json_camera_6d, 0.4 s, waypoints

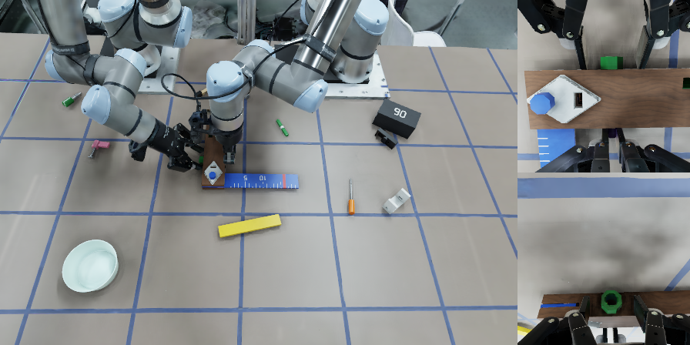R -170 -40 919, 63 38 67, -2 -86 50, 55. L -81 -40 922, -3 51 86, -2 -86 51, 12. Camera 803, 5 -51 -86
{"right": {"position": [-0.170, -0.040, 0.919], "rotation": [-0.774, 0.329, 0.541, -0.016, -0.864, 0.503], "gripper": 0.055}, "left": {"position": [-0.081, -0.040, 0.922], "rotation": [-0.999, -0.002, -0.039, -0.018, -0.861, 0.508], "gripper": 0.012}}

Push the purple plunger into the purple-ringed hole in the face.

{"right": {"position": [-0.170, -0.040, 0.919], "rotation": [-0.774, 0.328, 0.542, -0.014, -0.864, 0.503], "gripper": 0.056}, "left": {"position": [-0.081, -0.040, 0.922], "rotation": [-0.999, -0.003, -0.039, -0.017, -0.862, 0.507], "gripper": 0.022}}
